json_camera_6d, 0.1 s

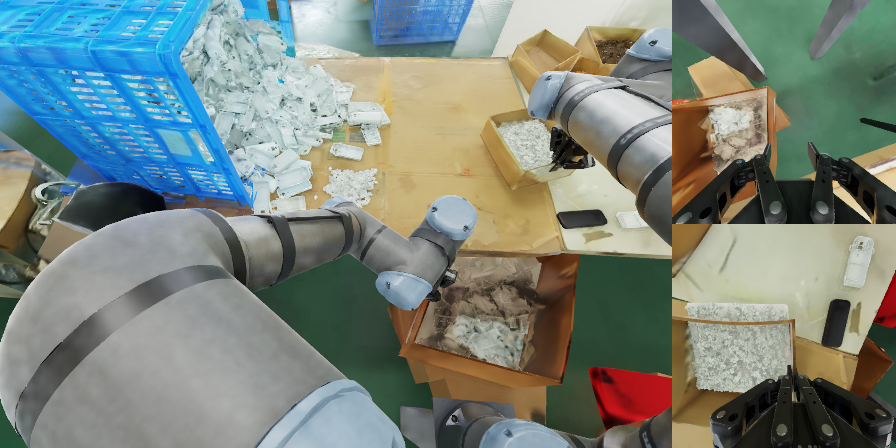R 543 -143 790, 3 47 88, 23 85 -47, 4. L 199 134 777, 4 47 88, -90 -36 23, 61. Camera 754, -4 -47 -88
{"right": {"position": [0.543, -0.143, 0.790], "rotation": [0.972, -0.220, 0.086, 0.234, 0.852, -0.468], "gripper": 0.004}, "left": {"position": [0.199, 0.134, 0.777], "rotation": [-0.428, 0.805, -0.411, -0.903, -0.360, 0.235], "gripper": 0.061}}

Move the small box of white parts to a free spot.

{"right": {"position": [0.658, -0.131, 0.776], "rotation": [0.992, -0.123, 0.033, 0.124, 0.872, -0.474], "gripper": 0.000}, "left": {"position": [0.199, 0.134, 0.778], "rotation": [-0.428, 0.805, -0.411, -0.903, -0.360, 0.235], "gripper": 0.060}}
